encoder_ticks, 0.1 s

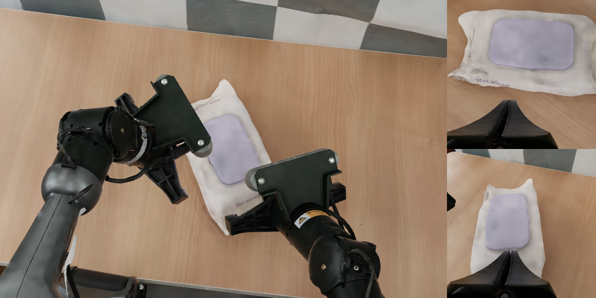R joints 15 42 -15 33 29 -31, 181 -46 119, 61 44 -67, 46 -87 -15, 0. L joints -5 63 -37 -18 51 60, 215 94 115, 31 -27 -91, -79 -61 -9, 0. Camera -123 -28 956, 39 5 -92, 14 -99 0
2222,2523,1872,2419,2374,1694,0,1995,2763,1629,1843,2631,2734,0

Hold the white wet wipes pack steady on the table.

2232,2565,1850,2441,2387,1672,0,1982,2819,1594,1825,2665,2780,0
